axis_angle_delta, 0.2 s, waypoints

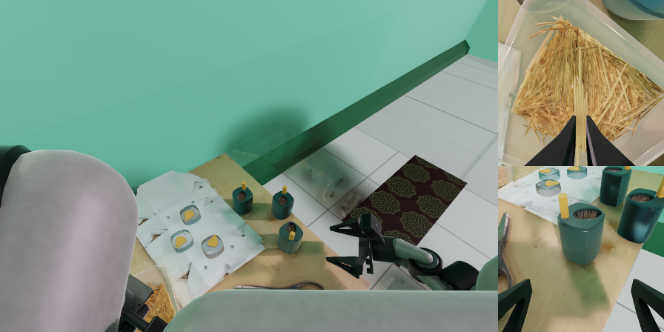R 358 -153 68, 29 89 -36, 95 -31 0, 85. L 182 283 84, -2 -2 -100, -89 46 1, 9. Base. Camera 65 60 653, 69 0 -72, 0 -100 0

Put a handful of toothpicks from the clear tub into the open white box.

right rotation: -0.44 0.29 -0.85 0.7; gripper: 8.6
left position: 0.2 0.2 2.0; rotation: -0.85 0.16 -0.50 1.7; gripper: 0.3
base: 0.0 0.0 0.0
